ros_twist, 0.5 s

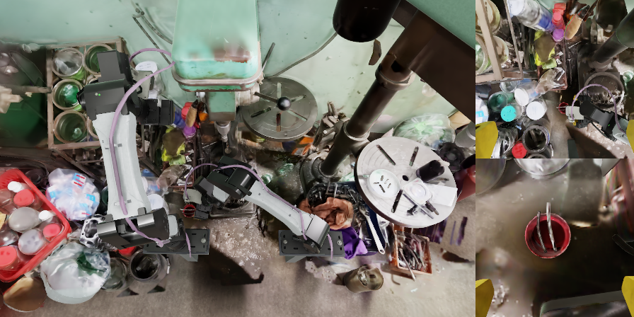R 211 201 122, 6 54 -84, 100 -7 3, 94. L 276 269 704, 51 2 -86, 1 -100 -2, 94. Camera -157 28 1288, 46 0 -89, 1 -100 1

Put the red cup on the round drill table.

right_twist: {linear: {x: 0.014, y: 0.019, z: -0.023}, angular: {x: 0.06, y: 0.01, z: 0.03}}
right_gripper: {position: 0.094}
left_twist: {linear: {x: 0.000, y: 0.000, z: 0.000}, angular: {x: 0.00, y: 0.00, z: 0.00}}
left_gripper: {position: 0.094}
